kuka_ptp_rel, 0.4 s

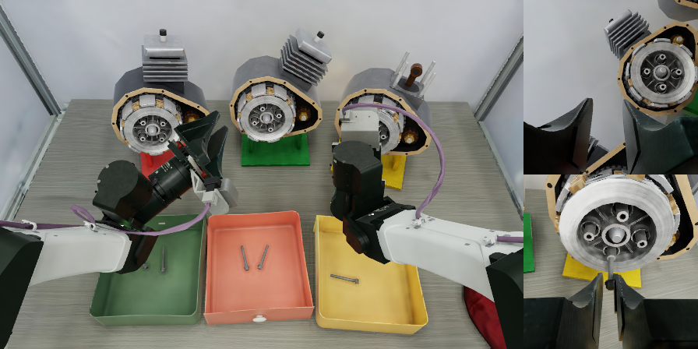R joints 27 104 57 32 44 -5, 474 -196 154, 93 -30 -19, -24 -93 28, 9. L joints -21 105 46 74 30 66, 450 79 247, 61 -76 23, -9 -35 -93, 31. Camera 4 0 709, 60 1 -80, 2 -100 0

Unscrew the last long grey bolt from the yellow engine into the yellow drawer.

R: PTP_REL {A1 1.27, A2 1.48, A3 0.92, A4 0.16, A5 1.48, A6 -15.10}
R: GRIP(0.0)
L: GRIP(31.5)
